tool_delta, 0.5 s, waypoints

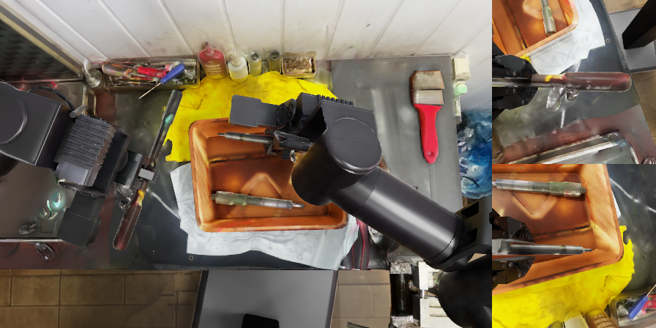R 2 780 144, -29 96 4, 14 0 99, 22. L -245 711 65, -1 100 -1, -94 -1 33, 10. Camera 858, -6 99 12, 100 7 0

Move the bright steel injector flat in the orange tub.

R503500498500501500479 L500500500500500500490
